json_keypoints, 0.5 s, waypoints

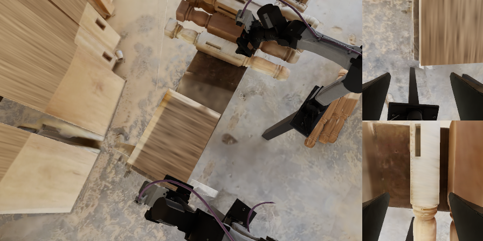R 410 -303 168, 69 17 -70, 23 -97 -2, 86. L 274 348 298, 61 0 -79, 14 -98 12, 87. Camera 271 290 1239, 12 -17 -98, -80 -60 0
{"right": {"points": [327.3, -323.9, 252.6, 398.1, -251.2, 169.5, 422.0, -354.6, 167.2]}, "left": {"points": [200.9, 348.6, 393.0, 282.0, 295.8, 304.4, 266.7, 400.5, 292.0]}}

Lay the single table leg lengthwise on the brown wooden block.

{"right": {"points": [391.2, -318.6, 129.0, 464.6, -246.7, 47.3, 488.1, -351.0, 46.5]}, "left": {"points": [200.8, 348.6, 392.8, 281.9, 295.5, 304.1, 266.6, 400.7, 291.7]}}
